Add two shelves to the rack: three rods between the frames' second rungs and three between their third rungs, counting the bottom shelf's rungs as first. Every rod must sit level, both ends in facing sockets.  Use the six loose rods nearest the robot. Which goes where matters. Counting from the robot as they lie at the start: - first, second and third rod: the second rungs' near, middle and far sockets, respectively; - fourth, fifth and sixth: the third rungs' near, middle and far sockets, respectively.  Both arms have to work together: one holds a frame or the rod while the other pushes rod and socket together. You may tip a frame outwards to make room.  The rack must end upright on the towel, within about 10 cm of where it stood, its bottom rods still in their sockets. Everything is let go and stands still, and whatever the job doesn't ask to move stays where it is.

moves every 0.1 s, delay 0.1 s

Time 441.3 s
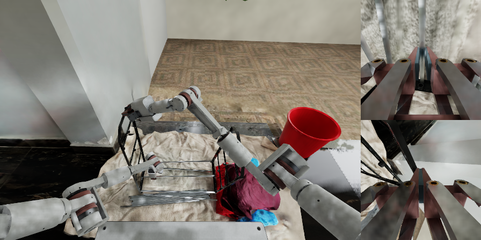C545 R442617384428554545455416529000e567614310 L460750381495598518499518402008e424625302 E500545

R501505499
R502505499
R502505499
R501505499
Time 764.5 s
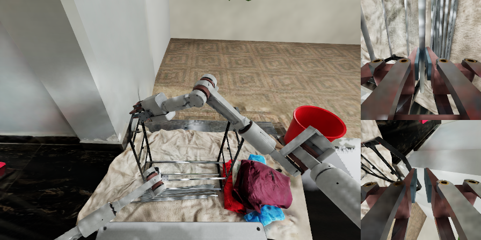C545 R454620376431557544452418530000e583616320 L472729360501594535503535406009e409656270 E500545

hold
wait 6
R497504503
R494508506
R494509506e484515486
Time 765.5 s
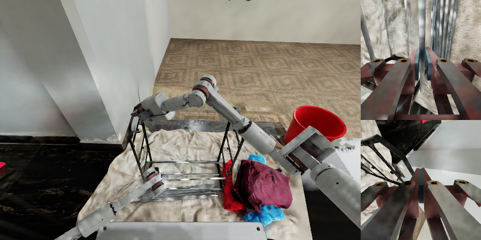C545 R453621377431557544452418530000e582618319 L472729360501594535503535406009e409656270 E500545

R495509506e482518483
R493508503
R495506503
R497505503e491509491
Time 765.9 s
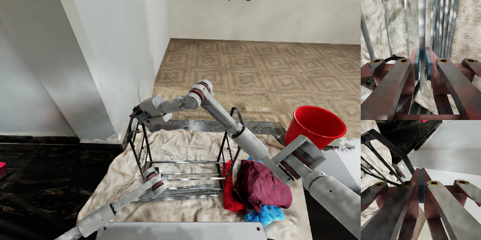C545 R451625379431557544451418531000e577622315 L472729360501594535503535406009e409656270 E500545

R497506503e489511489
R496507501
R497506501
R498505502
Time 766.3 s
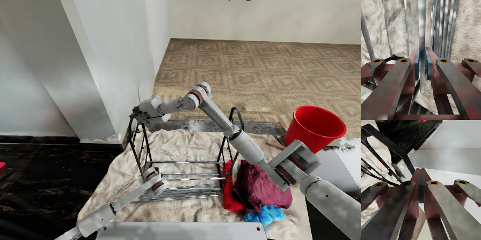C545 R450627381431557544452418530000e574624312 L472729360501594535503535406009e409656270 E500545

R498504502e494506493
R499503501e492507492
R499503500
R500504500
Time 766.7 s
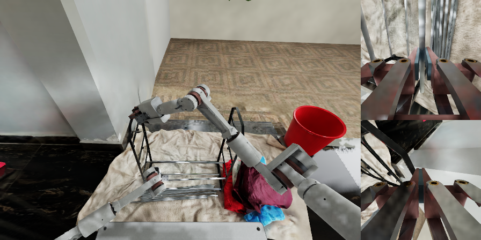C545 R449628381431557544451418530000e572626311 L472729360501594535503535406009e409656270 E500545

R501504499
R501504499
R501504499
R501504500e497505494
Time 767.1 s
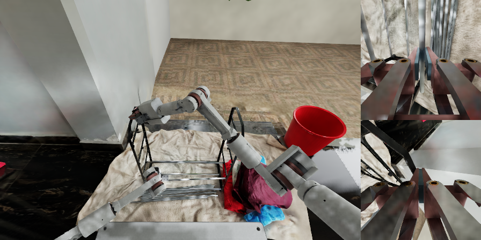C545 R449628381430556544452417530000e572627310 L472729360501594535503535406009e409656270 E500545

R501504499e497506494
R501504498
R501505499
R501506499
